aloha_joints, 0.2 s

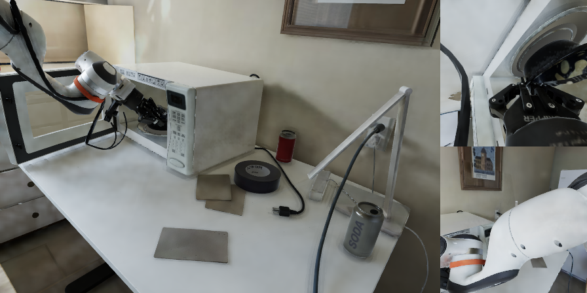R joints -106 -64 127 -89 -4 152 111, 709 344 122, 64 -36 -68, 72 59 37, 14. Camera 58 -508 479, 71 59 -39, 66 -75 7
[-1.841, -1.111, 2.218, -1.559, -0.062, 2.659, 1.939, 0.15]

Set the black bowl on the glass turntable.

[-1.850, -1.112, 2.218, -1.545, -0.056, 2.651, 1.942, 0.00]
